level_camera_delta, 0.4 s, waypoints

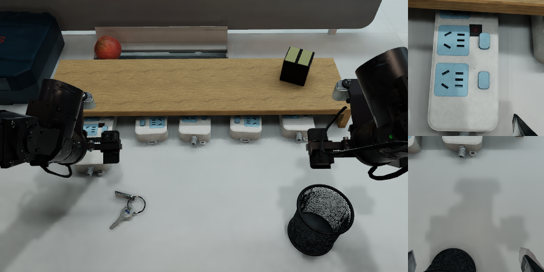R 232 456 334, 0 89 45, 100 0 1, 87. L -234 548 412, -3 84 55, 100 1 5, 88. Camera 607, 0 77 64, 100 0 0

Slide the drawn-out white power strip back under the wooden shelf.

R500500500500500500501 L502511504500501500501
